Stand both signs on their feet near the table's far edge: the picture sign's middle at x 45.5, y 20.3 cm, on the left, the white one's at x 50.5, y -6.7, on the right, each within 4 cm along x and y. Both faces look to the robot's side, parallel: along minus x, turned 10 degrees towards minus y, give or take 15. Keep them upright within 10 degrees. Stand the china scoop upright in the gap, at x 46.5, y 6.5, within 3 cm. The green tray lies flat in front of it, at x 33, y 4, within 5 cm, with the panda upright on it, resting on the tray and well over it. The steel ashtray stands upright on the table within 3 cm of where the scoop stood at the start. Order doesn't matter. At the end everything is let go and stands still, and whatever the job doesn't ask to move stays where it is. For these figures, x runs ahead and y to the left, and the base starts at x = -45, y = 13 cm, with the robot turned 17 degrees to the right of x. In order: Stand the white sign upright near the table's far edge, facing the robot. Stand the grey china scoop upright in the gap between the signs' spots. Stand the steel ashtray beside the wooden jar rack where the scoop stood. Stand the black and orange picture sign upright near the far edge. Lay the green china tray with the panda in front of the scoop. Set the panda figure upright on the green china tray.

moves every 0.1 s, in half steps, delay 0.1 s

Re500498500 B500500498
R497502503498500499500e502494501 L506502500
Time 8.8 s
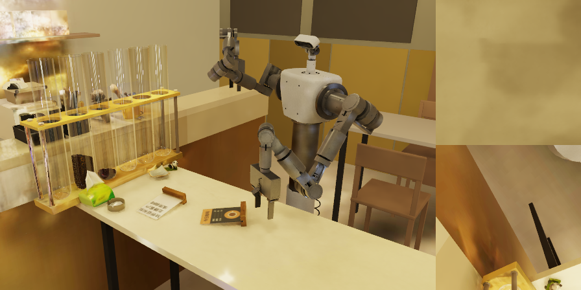C520 R525629842501600502541501409094e510580772 L546705603502600501460500592094e594683610 E500541

R495506502494502498500e505486504 L504502500
R493508501493504497500e508478506
R491510501491504496500e510472506 L504502500
R488512497488502493500e513464510 L504502500
R486516496486502492500e514458513
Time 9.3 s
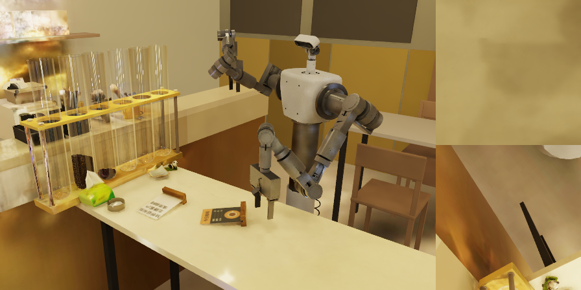C520 R523632841506599492536490407094e511574775 L546705603502600501460500592094e594683610 E500541

R485518494484504491500e516454518
R483518489484504491500e518450519
R481520483484502491500e522450520
R479522478483500489500e523448523
R477522471483498489500e524446525
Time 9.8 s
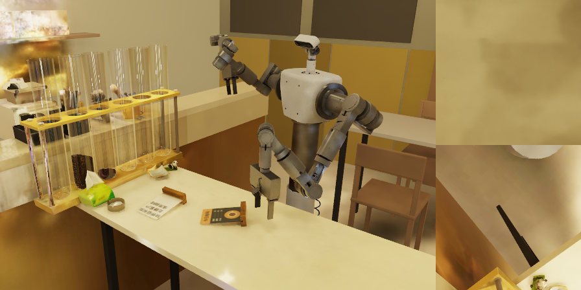C520 R520637837515596476530472409094e516561780 L546705603502600501460500592094e594683610 E500541

R478522465485496489500e528446527
R478520458485496489500e530446528
R479518452487494490500e531448530
R479516446489492489500e531450528
R482514440489492489500e531452530
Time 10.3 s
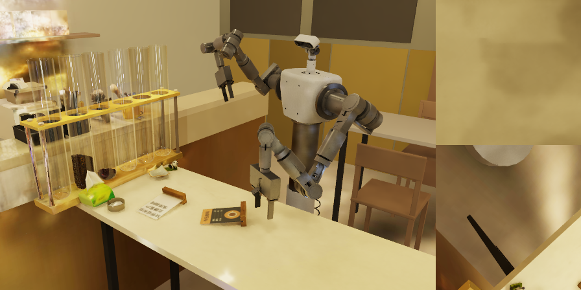C520 R515642827526590464529458414094e523548787 L546705603502600501460500592094e594683610 E500541

R484510435490490492500e531456530
R487506432492490492500e534458527
R493502430494488493500e535462525
R497500429495488496500e534464523
R499498430496488498500e535468521
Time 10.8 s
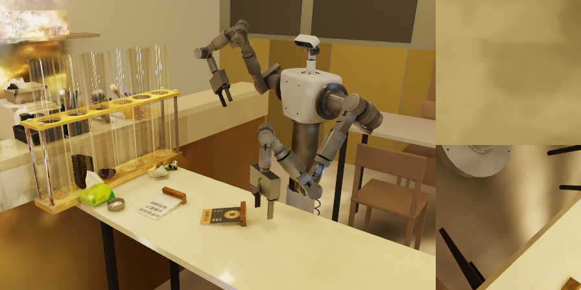C520 R513644810537584461532449420094e531537795 L546705603502600501460500592094e594683610 E500541

R503494432498488499500e533470520
R508492434499490497500e532474518
R510492439498490499500e526478515
R512492446500490500500e525482513
R511492453502492501500e524484510
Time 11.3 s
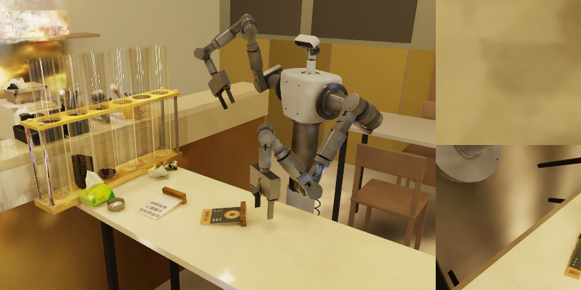C520 R516642791544582463538446425094e539529800 L546705603502600501460500592094e594683610 E500541

R511494459501492503500e520486509
R509496467e516490504
R506496476500496500500e510494502
R502498486e504498500
R498502495e503500499
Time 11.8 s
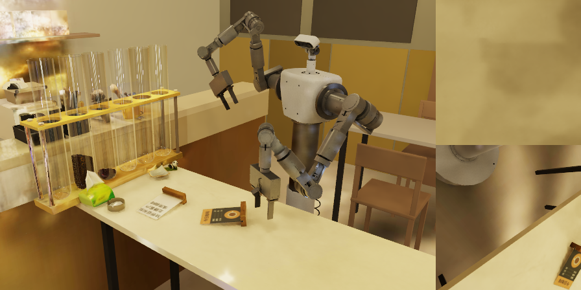C520 R519641784545582466541446426094e543526802 L546705603502600501460500592094e594683610 E500541

R496502498
R496502498
R496502498
R496502498
hold
B504503501
B508506502
B511510502
B514512502
B514513502
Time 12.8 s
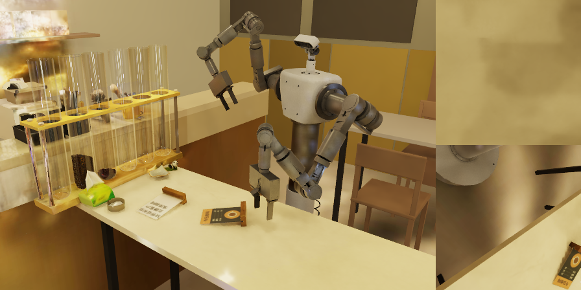C520 R518641782545582466542446426094e542526801 L545705601502600501460500592094e593683608 E500541

B515513503
B515512503
B515512503
B515512503
B514513503
